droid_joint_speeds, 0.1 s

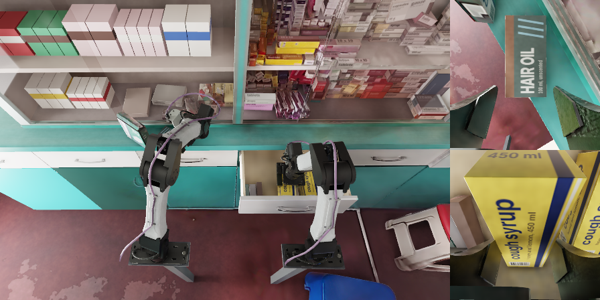R joints 5 121 51 -5 0 5, 323 -239 101, 26 2 -97, 0 -100 -2, 66. L joints -18 124 91 -43 -48 -73, 460 235 258, 39 67 -64, 88 -48 3, 87. Camera -165 26 1185, 53 2 -85, 2 -100 -1

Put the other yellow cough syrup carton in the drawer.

[-0.08, 0.01, -0.03, 0.03, -0.01, -0.09, 0.29, 0.01, 0.10, 0.10, -0.09, -0.01, 0.00, 0.00]
